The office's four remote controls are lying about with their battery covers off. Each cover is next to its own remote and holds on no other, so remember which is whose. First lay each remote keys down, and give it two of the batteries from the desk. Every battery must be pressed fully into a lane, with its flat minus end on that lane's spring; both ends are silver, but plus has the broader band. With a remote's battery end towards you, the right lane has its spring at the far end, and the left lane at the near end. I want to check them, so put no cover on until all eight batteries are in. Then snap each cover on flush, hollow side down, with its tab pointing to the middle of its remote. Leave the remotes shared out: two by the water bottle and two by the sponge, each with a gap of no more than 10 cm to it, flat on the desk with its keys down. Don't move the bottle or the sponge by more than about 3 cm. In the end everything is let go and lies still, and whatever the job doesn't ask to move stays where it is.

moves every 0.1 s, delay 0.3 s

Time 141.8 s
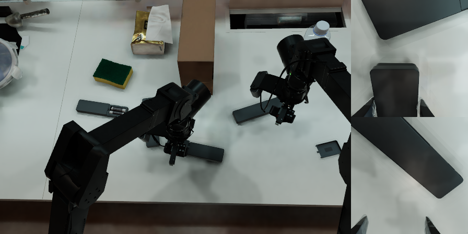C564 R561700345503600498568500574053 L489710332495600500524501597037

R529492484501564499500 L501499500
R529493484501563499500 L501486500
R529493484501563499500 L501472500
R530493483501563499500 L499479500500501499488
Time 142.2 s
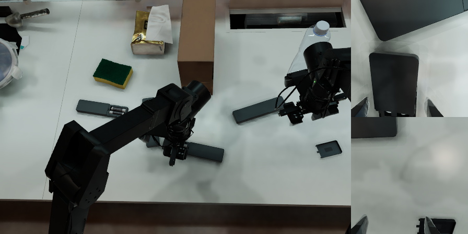C564 R571699339502600496600498505053 L489711332495600500524501597050

R530493483501564499500 L496493499500500499488
R530494484501562498500 L498506500500500500472
R529496484501561498500 L502509502500500499478
R521507489500544498500 L501510501501500499487
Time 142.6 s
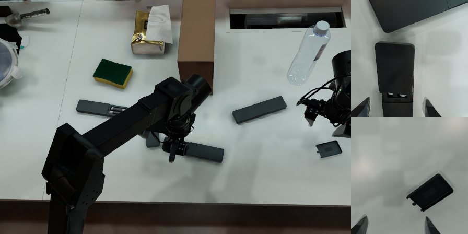C564 R582697335500600495575497434053 L489705332495600500525501597040

R513518494500528498500 L498512497
R506514499501513498500 L497509496
R504505501501506498500 L497507497
R503498502 L498509497
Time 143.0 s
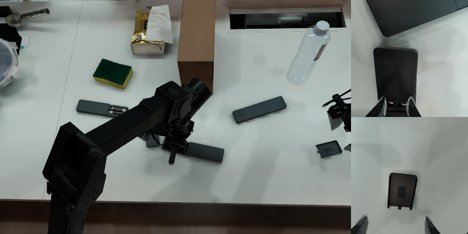C564 R590700331498600495527496404053 L489709331496600501525500597018

R503497500 L498512497
R503497500 L498511497
R502498500 L498510497
R502498500 L498510497
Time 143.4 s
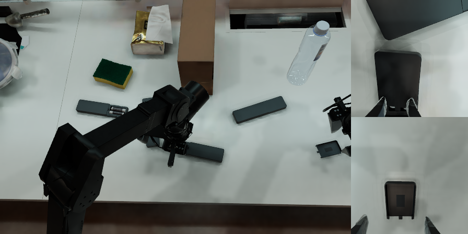C564 R591702331498600496523496403053 L489709331497600503525498597018

L498510497
L498510497
L498510496
L498510497
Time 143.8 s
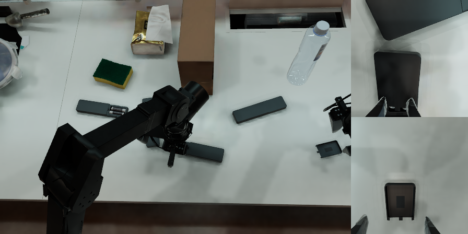C564 R591702331500600496522496403053 L489709331497600503525498597018

L498510497
L498508497
L498507497
L499497498
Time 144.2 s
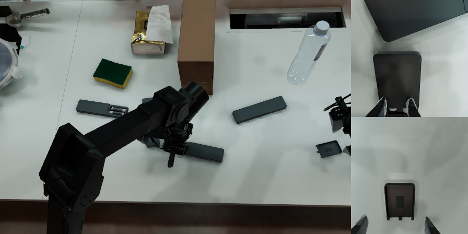C564 R591702331500600496522496403053 L489710331497600503525498597018

L500488500
L496489502498500501537
L494490503499499500537
L495496503500499499525
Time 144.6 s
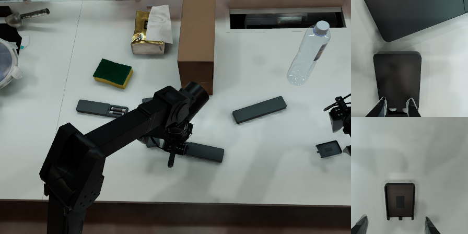C564 R591702331500600496522496403053 L489710331496600501525500597018

L499499501500500499506
L501502501
L502504501
L502505501
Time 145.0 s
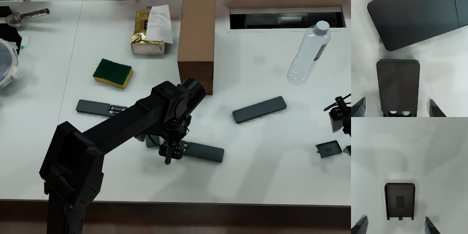C564 R592702331500600496522496403053 L486709332495600500523501597054

L502504501
L502501501
L502499501
L502497501500500499474
